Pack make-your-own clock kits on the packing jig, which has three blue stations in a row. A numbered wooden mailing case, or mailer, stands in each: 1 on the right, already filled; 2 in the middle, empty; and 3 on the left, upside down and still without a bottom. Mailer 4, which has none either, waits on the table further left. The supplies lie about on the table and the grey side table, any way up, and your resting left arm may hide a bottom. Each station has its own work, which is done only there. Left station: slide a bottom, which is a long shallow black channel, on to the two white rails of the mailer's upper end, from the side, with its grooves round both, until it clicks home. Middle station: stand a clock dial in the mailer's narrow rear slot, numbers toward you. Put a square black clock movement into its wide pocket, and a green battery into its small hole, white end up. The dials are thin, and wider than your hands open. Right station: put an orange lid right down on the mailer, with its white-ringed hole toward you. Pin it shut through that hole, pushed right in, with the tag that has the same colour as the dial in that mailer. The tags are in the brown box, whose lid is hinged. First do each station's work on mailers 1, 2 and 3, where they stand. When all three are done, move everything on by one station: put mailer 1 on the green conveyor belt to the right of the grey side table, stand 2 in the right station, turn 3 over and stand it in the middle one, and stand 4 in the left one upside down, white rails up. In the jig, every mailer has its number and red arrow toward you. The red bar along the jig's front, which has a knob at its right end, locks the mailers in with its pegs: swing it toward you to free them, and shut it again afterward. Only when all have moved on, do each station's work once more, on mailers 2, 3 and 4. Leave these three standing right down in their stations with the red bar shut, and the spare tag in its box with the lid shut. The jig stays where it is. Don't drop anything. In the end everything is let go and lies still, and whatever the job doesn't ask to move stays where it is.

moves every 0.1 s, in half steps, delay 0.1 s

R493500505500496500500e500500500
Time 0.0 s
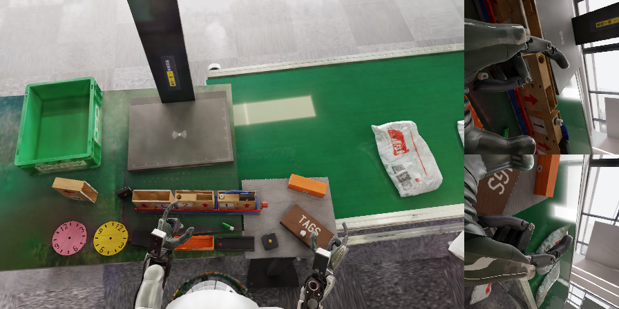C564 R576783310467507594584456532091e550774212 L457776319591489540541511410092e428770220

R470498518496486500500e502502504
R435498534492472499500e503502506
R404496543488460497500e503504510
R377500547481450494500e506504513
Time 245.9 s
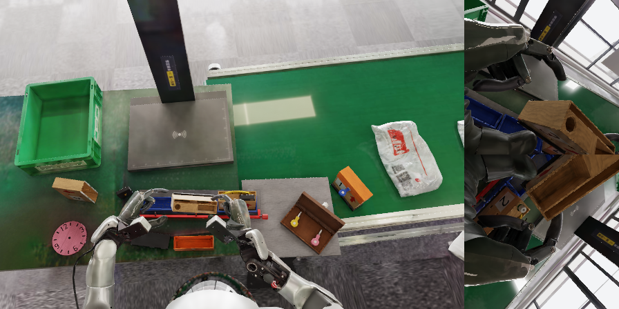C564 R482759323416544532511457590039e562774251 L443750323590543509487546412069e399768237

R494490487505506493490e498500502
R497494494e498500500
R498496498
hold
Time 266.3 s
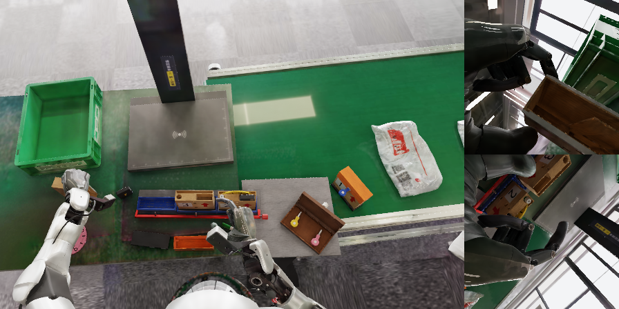C564 R486748315419547536513454588062e558776240 L352790354430570511485500401039e370738264

hold
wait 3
L500488500
L500476500500500498490
L498470500
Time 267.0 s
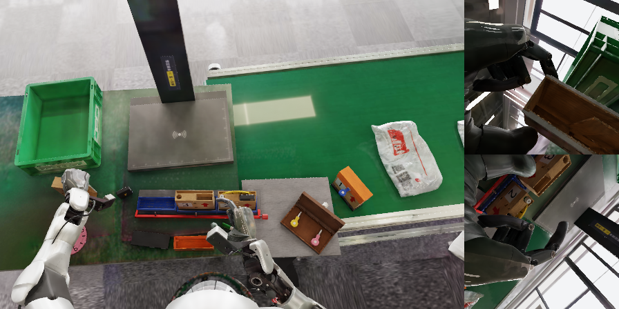C564 R486748315419547536513454588062e558776240 L352788354430571511485500401039e369738263

L498468502500500498490
L500470502
L500468502500500496490
L500474500
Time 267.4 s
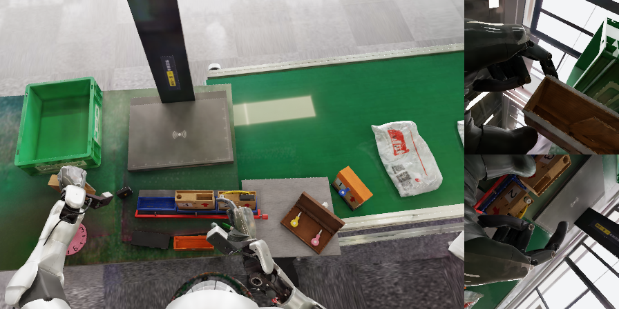C564 R486748315419547536513454588062e558776240 L352782354431572511485500401039e367735262

L500474500501500488490
L506474499500500480490
L504468502499498476490
L502480502500498486490
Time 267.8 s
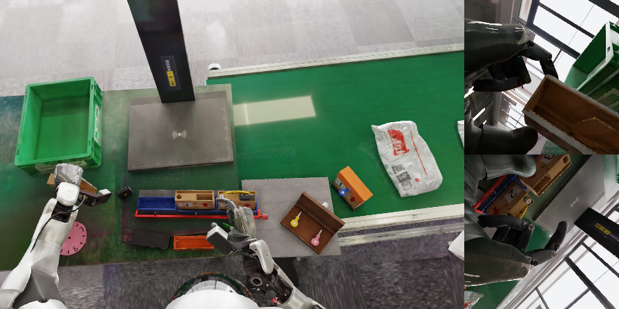C564 R486748315419547536513454588062e558776240 L353777354440579510485501401039e364733262

L506480501500498486490
L514480500499500478490
L514472502499500474490
L508482501500498486490
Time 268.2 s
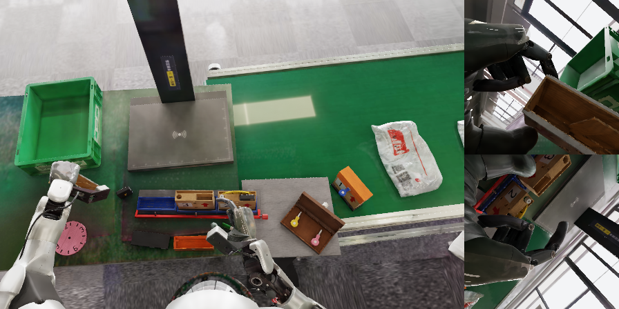C564 R486748315419547536513454588062e558776240 L355773354451587509486503401039e363731261

L512484501500498486490
L520488498498500480490
L522482499499500476490
L516486500500498484490
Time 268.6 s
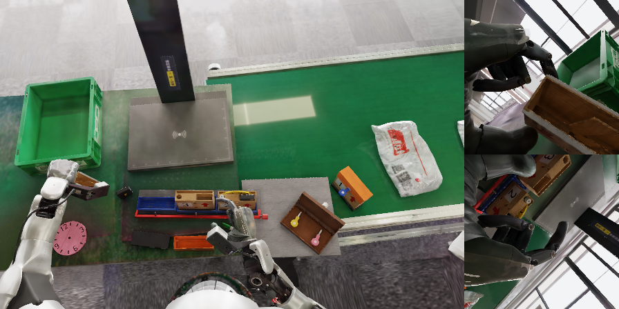C564 R486748315419547536513454588062e558776240 L358770354463593509488504401039e363730261

L518490500498498484490
L524494499498500480490
L530492501499500478490
L526494499500500482490
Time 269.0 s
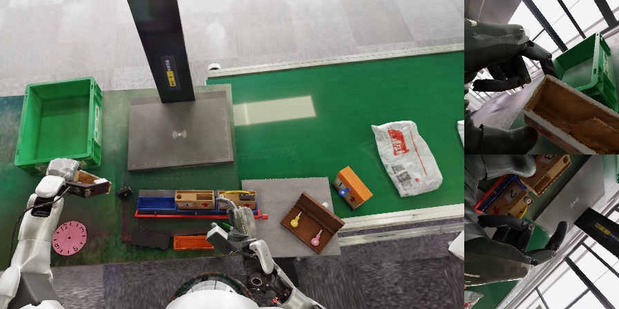C564 R486748315419547536513454588062e558776240 L362768354476597508489505401039e363730261

L528498499498500484490
L530500499498500482490
L534500498498500480490
L532500496498500480490
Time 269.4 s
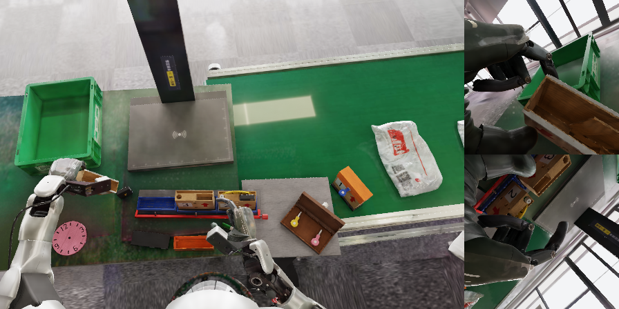C564 R486748315419547536513454588062e558776240 L367767354488599507491506401039e363731261

L532502498500500480490
L532506496500500480490
L532508496498500482490
L532506496498500482490
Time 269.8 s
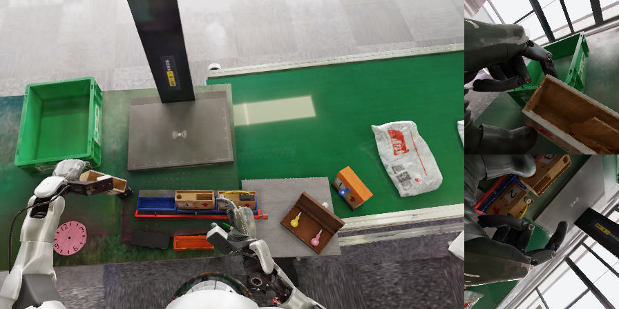C564 R486748315419547536513454588062e558776240 L373767353502600506492506401039e364733261

L526504497498500486490
L526508497498500486490
L530510497498500484490
L532510496498500484490
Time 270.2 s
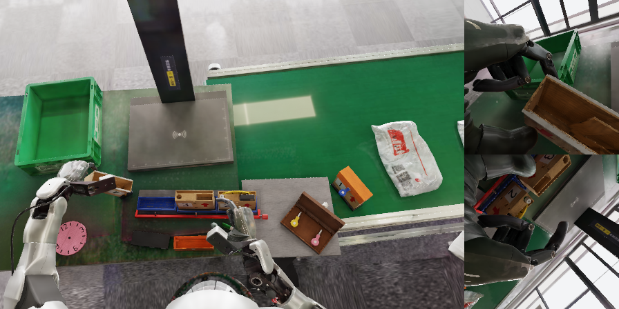C564 R486748315419547536513454588062e558776240 L378768352513599505493506400039e365736260

L532510494498500484490
L530510495498500484490
L530512495498500484490
L530512495498500484490
